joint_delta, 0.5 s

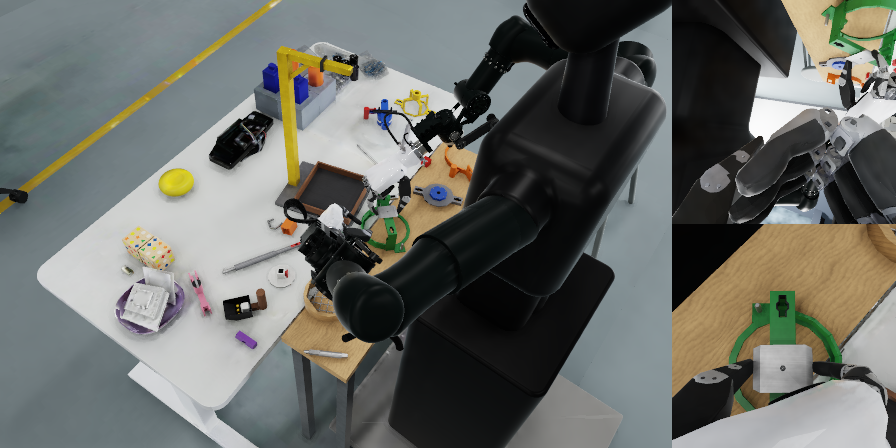R joints 76 -9 -36 76 -73 -23 0, 325 7 73, -37 35 -86, 67 74 1, 47, tips -15 111 193, -15 183 201, -26 128 150, -48 134 143, -69 139 137. L joints -72 78 17 -115 57 -3 -10, 266 185 233, -35 -85 -39, 93 -30 -19, 32, tips 57 129 192, 60 183 201, 60 135 146, 80 139 136, 101 145 128. Camera -145 775 1143, 40 -48 -78, -77 -64 0

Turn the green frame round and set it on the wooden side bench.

R500501500498499500502511t500498500i500501500 L500500500500500500500505t500500500
